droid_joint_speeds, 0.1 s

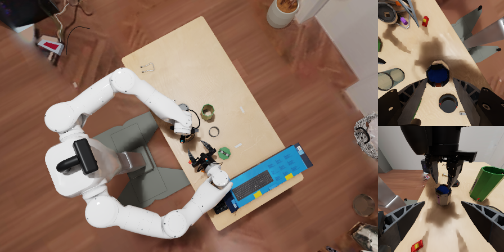R joints -16 -47 -14 -57 61 -22 72, 450 -118 110, -15 85 -50, 98 18 0, 82. L joints 1 -76 19 -77 -17 29 -66, 435 -15 93, 0 -4 -100, -85 52 -2, 55. Camera 388 -162 1407, 6 12 -99, 90 -43 0

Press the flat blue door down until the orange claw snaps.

[0.00, 0.00, 0.00, 0.00, 0.00, 0.00, 0.00, 0.00, 0.01, -0.17, 0.01, 0.22, -0.03, 0.30, -0.09, 0.72]
